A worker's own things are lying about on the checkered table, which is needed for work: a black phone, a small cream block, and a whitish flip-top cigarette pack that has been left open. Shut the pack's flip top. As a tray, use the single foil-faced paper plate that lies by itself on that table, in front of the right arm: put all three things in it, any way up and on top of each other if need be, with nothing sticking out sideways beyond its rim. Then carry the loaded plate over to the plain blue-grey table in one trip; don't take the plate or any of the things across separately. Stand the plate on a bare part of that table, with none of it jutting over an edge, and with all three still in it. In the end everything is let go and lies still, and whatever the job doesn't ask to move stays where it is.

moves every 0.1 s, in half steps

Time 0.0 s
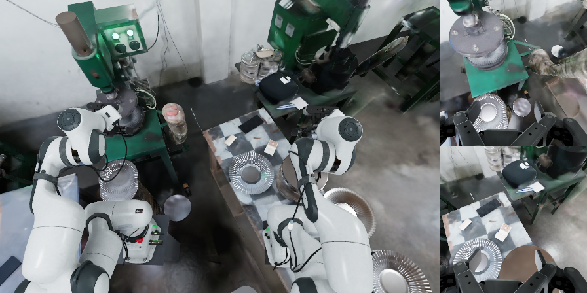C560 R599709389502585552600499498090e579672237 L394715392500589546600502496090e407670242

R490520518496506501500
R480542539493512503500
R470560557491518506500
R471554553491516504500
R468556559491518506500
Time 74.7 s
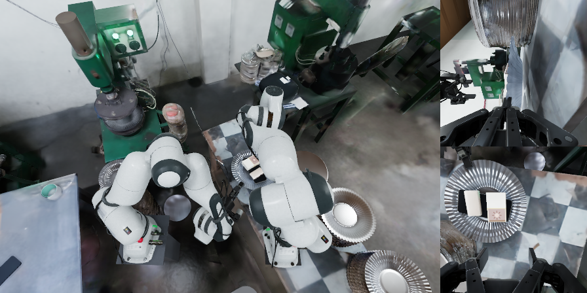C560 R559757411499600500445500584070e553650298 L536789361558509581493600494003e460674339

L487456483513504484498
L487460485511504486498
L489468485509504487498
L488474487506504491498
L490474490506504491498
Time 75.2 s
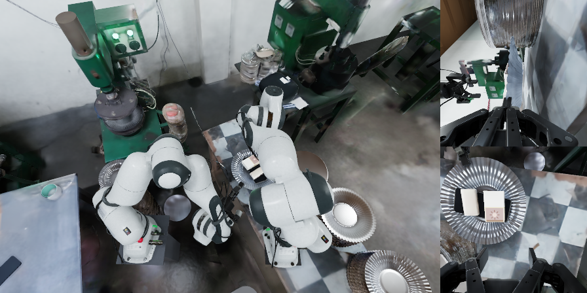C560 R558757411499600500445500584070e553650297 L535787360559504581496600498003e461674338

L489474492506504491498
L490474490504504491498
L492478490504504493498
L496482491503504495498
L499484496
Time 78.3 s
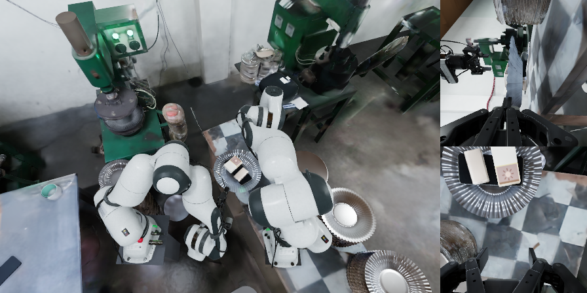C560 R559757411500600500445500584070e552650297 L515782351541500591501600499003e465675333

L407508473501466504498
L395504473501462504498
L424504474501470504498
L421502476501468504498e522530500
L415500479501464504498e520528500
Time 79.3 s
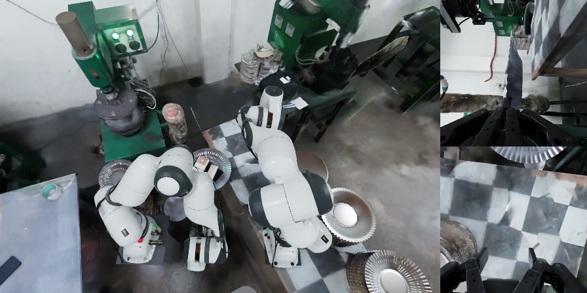C560 R559757411500600500445500584070e552650297 L484778348504500600503600500003e467677332

L394486497498454508498e493508527
L398486498498454508498e488502528
L398480502498454508498
L400476502496454507498
L405474503496456507498
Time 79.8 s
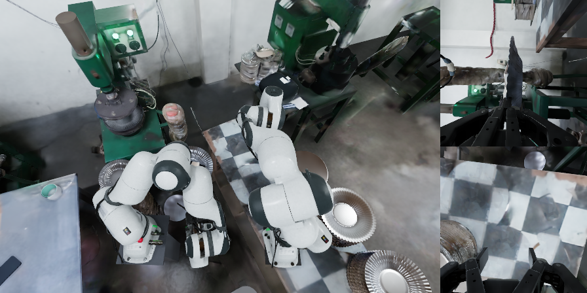C560 R559757411500600500445500584070e552650297 L468777350482499598502600501003e465677335

L403470507497456505498
L398466510497456505498
L400466509497458505498e445452509
L396464510497458505498e438446504
L394460511497460505498
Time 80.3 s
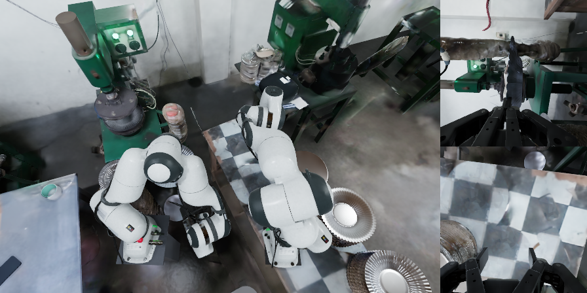C560 R559757411500600500445500584070e552650297 L452773354458500591502600501003e458672340

L398460510497462505498
L396460510497460505498
L394460509496458507498
L398462508495460507498
L398464508494460509498
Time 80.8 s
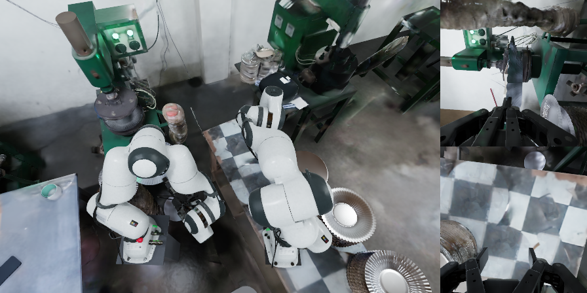C560 R559757411500600500445500584070e552650297 L434768359436500577504600503003e445663342

L397464506492460509498
L401466505492460511498e431444458
L400466502490460508498e435442448
L400466500490460508498
L404466501492460509498
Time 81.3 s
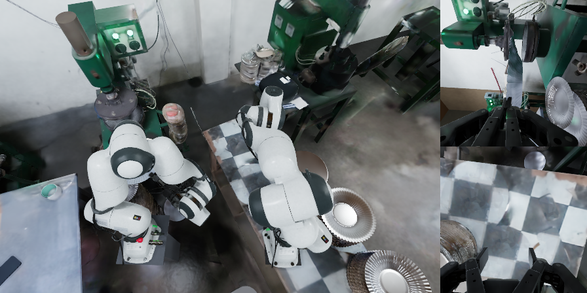C560 R559757411500600500445500584070e552650297 L418765363422501562504600503003e434656339

L400468498492460509498
L399472494491458506498e457460438
L400478490489458506498e463464440
L398480488491458506498
L399480486491458506498
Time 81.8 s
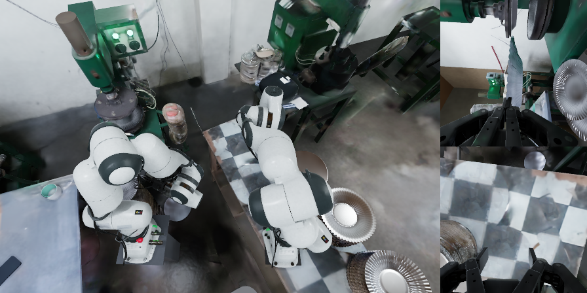C560 R559757411500600500445500584070e552650297 L398762365408500540502600504003e425650332

L399484484489460504498
L400490480489460504498
L400494480489462504498
L400496482489464504498
L425500487487474504498
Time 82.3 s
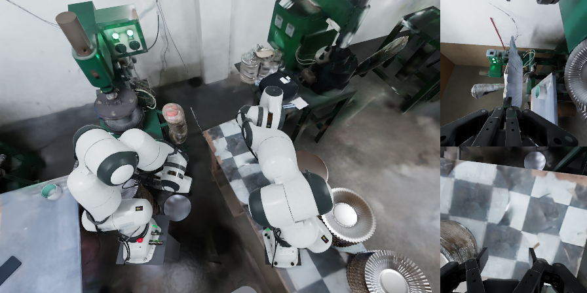C560 R559757411500600500445500584070e552650297 L381761363402500519501600505003e420648329

L426504483487474502498
L425506479487476502498
L415508477487472502498
L431506478487478502498
L430510474487476502498
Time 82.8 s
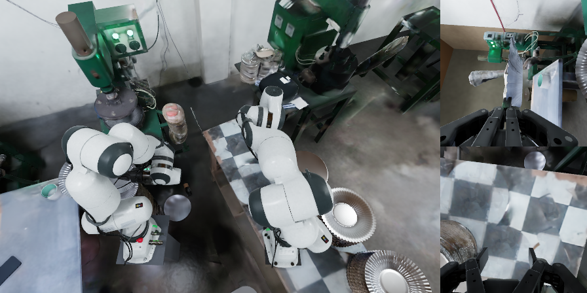C560 R559757411500600500445500584070e552650297 L365762360400500501500600506003e414648332

L429516469486478499498
L419520465486476499498e459512533
L435520469486480499498
L434524462486478499498
L435528460486480499498
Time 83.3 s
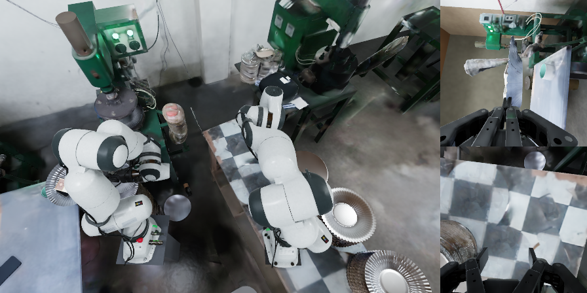C560 R559757411500600500445500584070e552650297 L351764355401501488500600506003e408649334

L427534457486478499498
L442532462486480499498
L439538457488480500498
L439540457490480498498
L431544456490478498498
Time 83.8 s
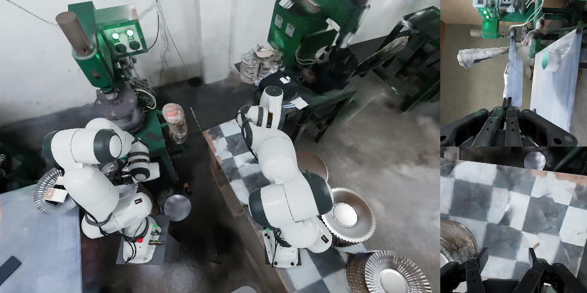C560 R559757411500600500445500584070e552650297 L339767348403501477500600504003e401651337

L444540462490480498498
L443542460492480498498
L439546457493480496498
L432548452493480496498
L447542459493482496498
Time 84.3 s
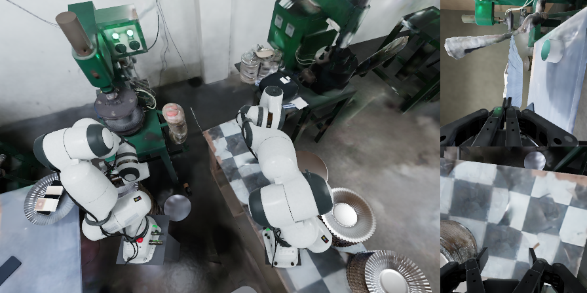C560 R559757411500600500445500584070e552650297 L327772340406502467501600504003e392653340

L444544454493482496498
L442546452491482494498
L433550446491482492498
L446544453491484494498
L445544450491482494498e444534525
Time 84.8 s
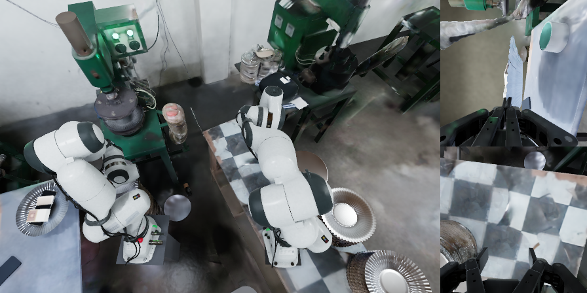C560 R559757411500600500445500584070e552650297 L316777332409506458504600505003e384656340

L443548448491484494498e444538525
L436552444491484492498
L448544455489486494498
L447546449489486494498
L442548445489486494498
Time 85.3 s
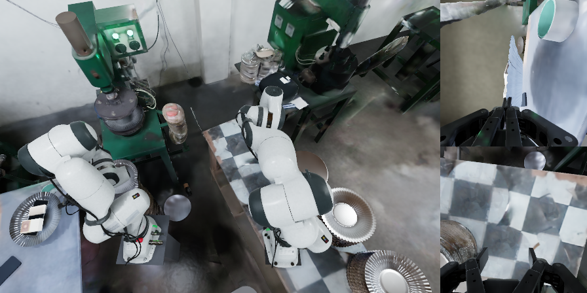C560 R559757411500600500445500584070e552650297 L306782324413509451507600506003e377658340

L435552438489486492498
L445546446489486494498
L463556460493490486498
L480564478496494481498
L494570491501498474498
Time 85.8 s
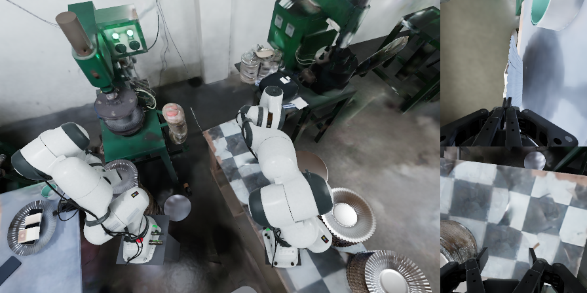C560 R559757411500600500445500584070e552650297 L299790317417516447512599510003e371661339

L501566494502498472498
L501550494498498477498
L502548492501498476514
L502548490503498474514
L504554491506498471514
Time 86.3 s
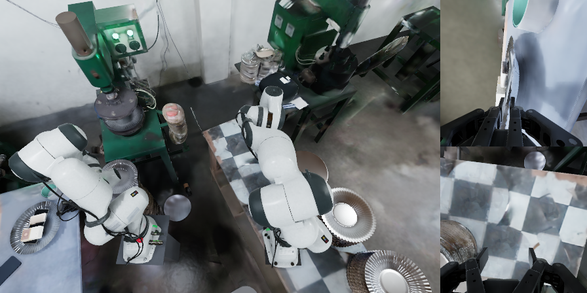C560 R559757411500600500445500584070e552650297 L300797318419528448523596517015e370661337

L501538486500498478500
L500528488498500479500
L500526488498500481500
L502526488498500479500
L502526488497500483500
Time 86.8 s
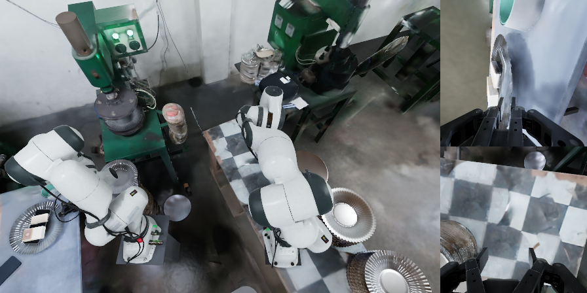C560 R559757411500600500445500584070e552650297 L301801318422537449530593521017e369659335

L502526488497500485500
L500520488494500489500
L500518488492500490500
L500516488491502492500
L500514488491502492500
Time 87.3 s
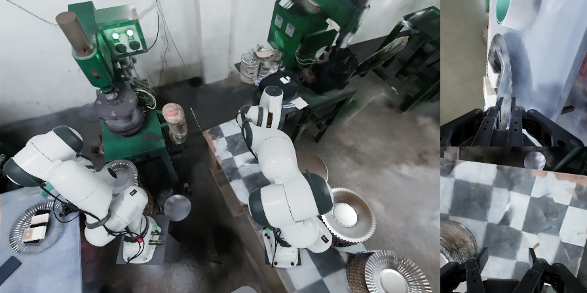C560 R559757411500600500445500584070e552650297 L301803318423540450533592523017e369659334

L500514488491502492500
L500516488491500492500
L500514488493500493500
L500514490495500495500
L499512494
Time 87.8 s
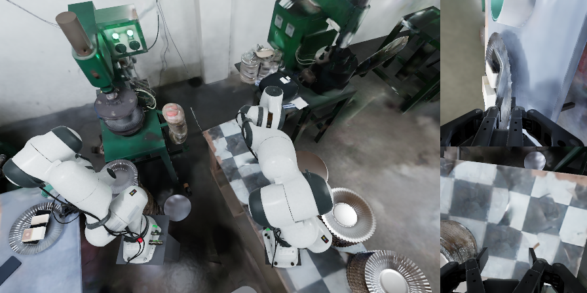C560 R559757411500600500445500584070e552650297 L301803317424541449536591520017e369659333

L498510498
L500508502
L497506504
L497502504
L497500504
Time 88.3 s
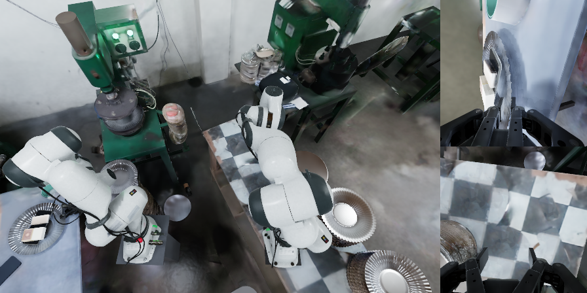C560 R559757411500600500445500584070e552650297 L301805316425541449537591519017e368660334

L497498504
L499498504
L505498505500500502506
L511500508500500502506
L533500521500500502505
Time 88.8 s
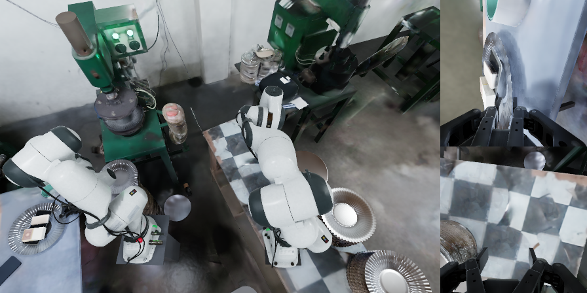C560 R559757411500600500445500584070e552650297 L301805317424541449537591519022e368660334

L551502533
L572496539
L584490541
L584458537
L582428531
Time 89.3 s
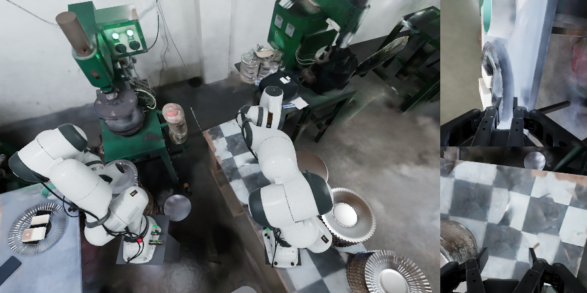C560 R559757411500600500445500584070e552650297 L310805327424541450537591519022e372659337

L567384520500496502540
L556348513500496500540
L541368500502498500540
L531402488504498501534
L531446480504498499521
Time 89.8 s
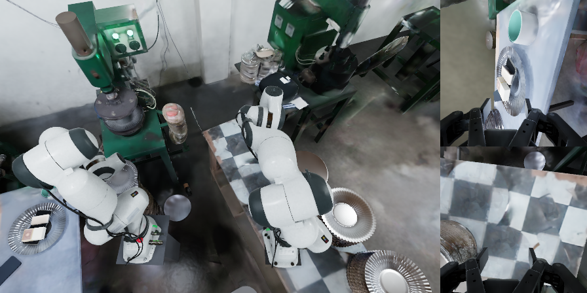C560 R559757411500600500445500584070e552650297 L314787332423539450535592519065e387649328

L533480478501496496509
L530496482
L527500485
L522496492
L513492496
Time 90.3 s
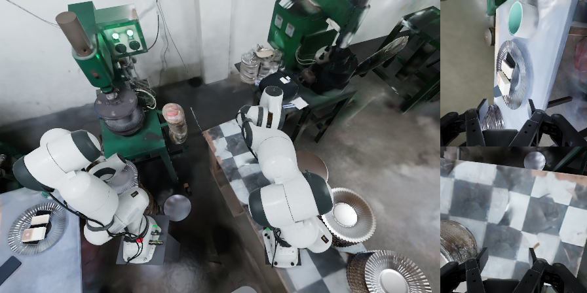C560 R559757411500600500445500584070e552650297 L317787329425541448536591519070e389648325

L506490499
L502490500
L500492500
hold
hold
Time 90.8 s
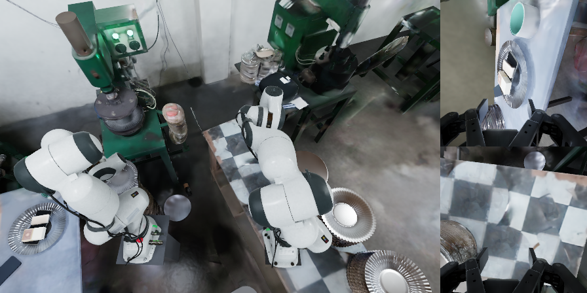C560 R559757411500600500445500584070e552650297 L318785329425541449536591519070e392647323

hold
L500504500
L500504500
L500504500
L500504500
L500504500
L500504500
L500504500
L500504500
L500504500
L500504500
L500504500
L500504500
L500504500
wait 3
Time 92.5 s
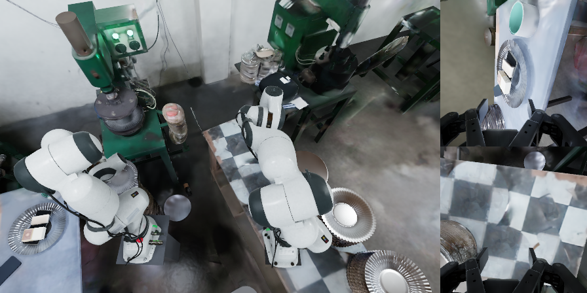C560 R559757411500600500445500584070e552650297 L319785329425541448537591519070e392647323

hold
L497500504
L497500504
L497500504
L497500504
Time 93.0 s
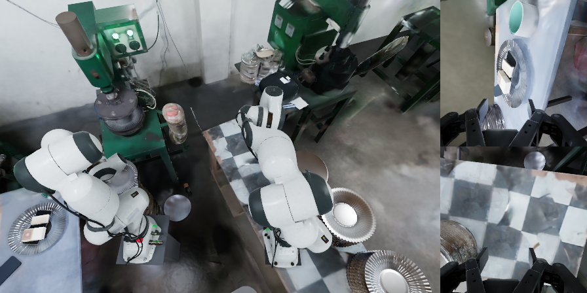C560 R559757411500600500445500584070e552650297 L319785329425541448537591519070e391647324

done
